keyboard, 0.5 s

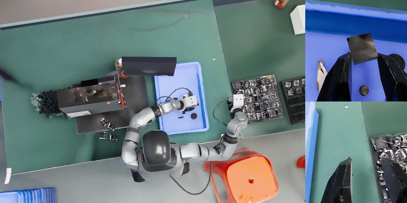R 402 1864 374, -5 65 76, 100 0 6, 35. L 209 1954 356, 69 71 14, 23 -3 -97, 30. Camera 2013, 0 98 19, 100 0 0

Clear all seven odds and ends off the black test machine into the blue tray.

L> d5 f26 w3 l1 x30
